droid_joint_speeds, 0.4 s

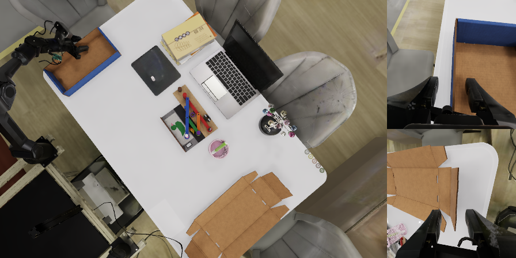R joints -64 81 -48 37 43 7, 217 -503 113, 51 -8 -86, -86 -5 -51, 35. L joints 42 133 -91 -54 40 80, 445 574 29, 67 -3 -74, 0 -100 4, 40. Camera 533 -142 1063, 6 7 -100, 77 -64 0

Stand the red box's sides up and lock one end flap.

[0.00, 0.01, -0.01, 0.00, 0.01, -0.01, 0.61, 0.05, -0.16, 0.07, 0.08, 0.09, -0.06, 0.55]
